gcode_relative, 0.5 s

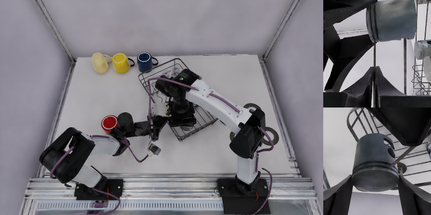R 236 -75 193, -1 0 -100, 99 16 -1, 58. L 245 1 192, 14 -99 -2, 12 3 -99, 2. Camera -156 7 954, 51 3 -86, 0 -100 -3

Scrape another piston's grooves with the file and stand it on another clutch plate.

T1 G91 G1 X-7.2 Y-4.0 Z0.1 A-0.2 B0.1 C-19.9 S17.1
T2 G91 G1 X-5.9 Y-4.0 Z0.0 A0.0 B0.0 C-0.9 S0.0
